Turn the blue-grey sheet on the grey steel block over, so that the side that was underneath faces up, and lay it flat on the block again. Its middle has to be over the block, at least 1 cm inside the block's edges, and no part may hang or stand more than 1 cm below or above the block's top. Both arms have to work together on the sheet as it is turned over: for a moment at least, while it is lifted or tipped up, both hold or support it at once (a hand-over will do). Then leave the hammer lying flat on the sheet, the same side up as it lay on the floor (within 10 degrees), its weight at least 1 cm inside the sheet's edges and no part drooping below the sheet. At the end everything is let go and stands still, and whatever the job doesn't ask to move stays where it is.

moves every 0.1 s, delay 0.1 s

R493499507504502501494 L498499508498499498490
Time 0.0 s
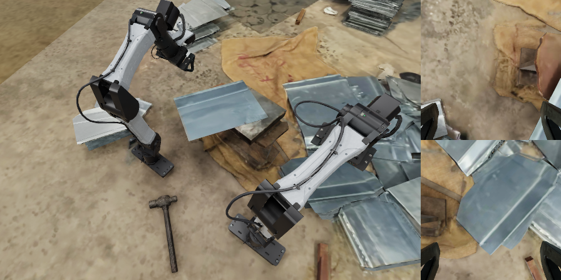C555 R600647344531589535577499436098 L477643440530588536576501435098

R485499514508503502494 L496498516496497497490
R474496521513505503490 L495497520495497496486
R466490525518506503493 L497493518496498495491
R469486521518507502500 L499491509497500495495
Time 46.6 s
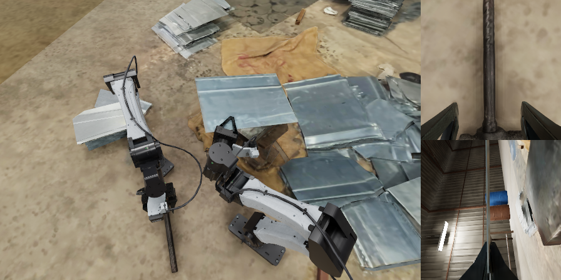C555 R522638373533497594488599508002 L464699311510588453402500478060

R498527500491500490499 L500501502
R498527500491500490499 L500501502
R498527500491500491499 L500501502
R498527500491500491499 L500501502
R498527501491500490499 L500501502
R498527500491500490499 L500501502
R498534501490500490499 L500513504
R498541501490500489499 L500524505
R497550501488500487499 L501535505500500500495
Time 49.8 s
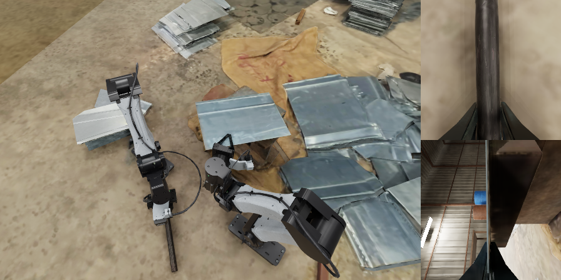C555 R521661373532502595498600499002 L463720315509589455402500480021

R504530496490501489499 L509469479491499497490
R504530496490501489499 L510469478490499496490
R504529496490501489499 L510469477490499496490
R504529496490501489499 L510470476489499496490
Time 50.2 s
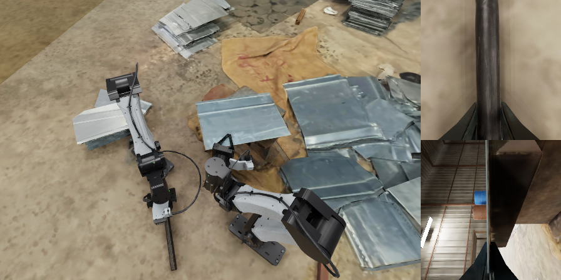C555 R521661373532501595498600499002 L462720316509590457402500480021

R504529496490501489499 L511470475489499496490
R504529496490501489499 L510470475489499496490
R504529496490501489499 L511470475489499496490
R504529496490501489499 L511470475489499496490
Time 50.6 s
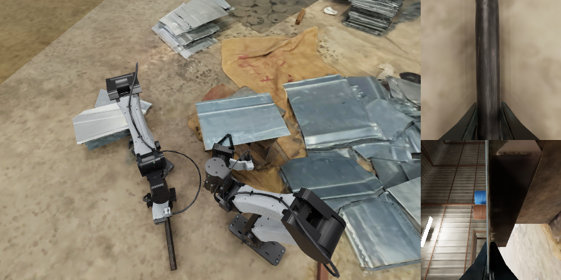C555 R521661373531501595498600499002 L462720316509590457402500480021

R504528496490501489499 L511470475489499496490
R502515498495501494499 L512455471486500495490
R500502500499500499499 L513439467484500495490
R500502500499500499540 L514427466480501495490
R500503500499500499540 L514423468477501497490
R500504500498500498540 L511428474478502498490
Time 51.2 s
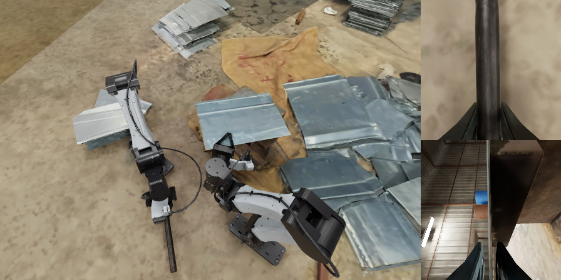C555 R521660373531500595496600501040 L465708312511586450402500479021

R500507500497501497540 L507431481479503499490
R501509500496501496538 L506430483480504499490
R501509500496501495519 L507427483479504498490
R501509492495498495500 L509421484478503496490
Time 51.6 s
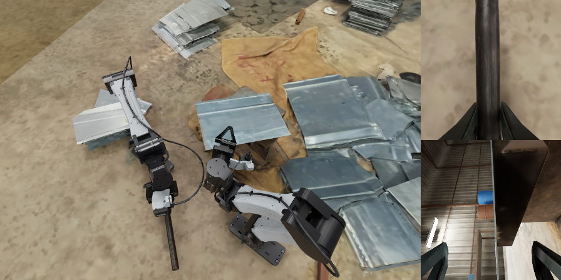C555 R521660373531499595494600503083 L466698313510582444403497477021

R501509483495496495500 L510418485477503495490
R502510477495495494500 L510419487477502494490
R504512475494495493500 L511420491478501493490
R506516474493496491500 L512420494478500492490
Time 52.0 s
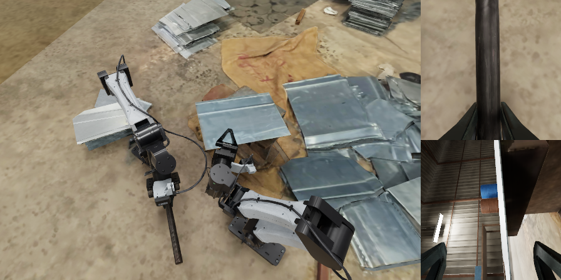C555 R519657368524498597490599505085 L470685313513577437403495475021

R506517474493496490500 L512420495478500492490
R507518475493497489500 L513419497479499490490
R507519476493498487500 L513417499479499489490
R507519484493500487500 L508429496481501490490
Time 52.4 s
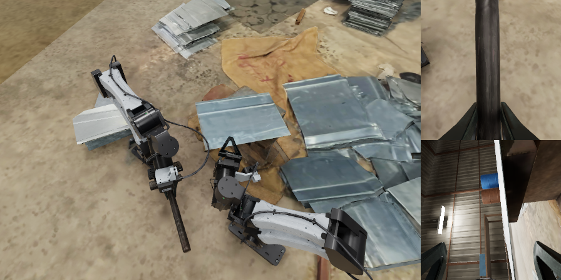C555 R519656359515498599486599505085 L474673317518572434405495469021

R508519486493501486500 L508430496481501489490
R508519487494501486500 L509430499482499489490
R506519485494500486500 L513423505482496488490
R506518490495501486500 L511428500482498486490
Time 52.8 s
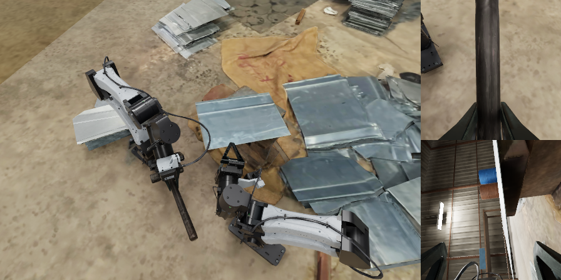C555 R519656353509499600484599503085 L477664322524570433408495461021

R507517492496502485500 L510427500482499485490
R513512497496505484500 L511429503484498485490
R517507499496507483500 L516425510485494485490
R520503502496509481500 L518422511485493484490
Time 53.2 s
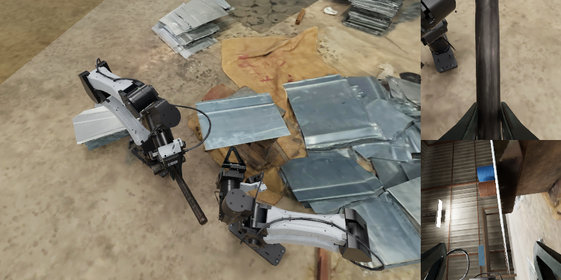C555 R520657351509500600485599502085 L481654327533567433412497453021

R527496505496512481500 L518422512486492483490
R535489507496515481500 L518426513488492484490
R536486507496516482500 L518432513490492485490
R537487507495516482500 L521435515491491485490
